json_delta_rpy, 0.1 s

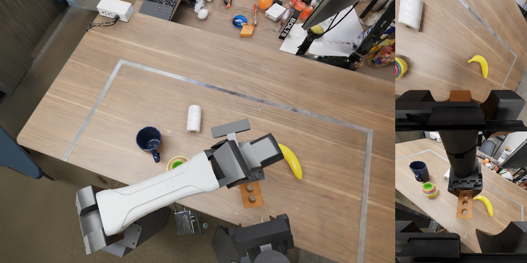R 160 -152 188, 69 29 -66, 53 -82 19, 74. L 271 -106 161, 30 -22 -93, 43 -84 34, 44. Camera 160 2 770, 30 10 -95, 32 -95 0

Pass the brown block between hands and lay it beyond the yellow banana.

{"right": {"position": {"x": 10.9, "y": 3.5, "z": -5.5}, "rotation": {"roll": 0.2, "pitch": -2.8, "yaw": -0.8}}, "left": {"position": {"x": -1.0, "y": 0.7, "z": 0.8}, "rotation": {"roll": -0.1, "pitch": -0.2, "yaw": 0.1}, "grip": 0.52}}
